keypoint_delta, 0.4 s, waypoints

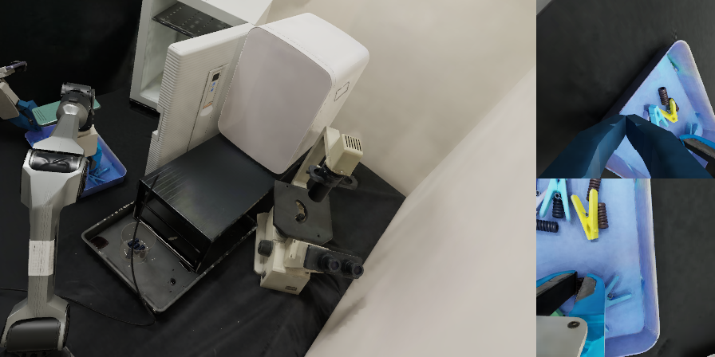R -244 886 774, -3 98 21, 79 -10 60, 11. L -403 852 858, 57 81 14, 81 -59 5, 0. Camera 900, 25 67 70, 94 -35 0

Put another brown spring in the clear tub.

R502467491511499510493500498 L500502499496502502496501502
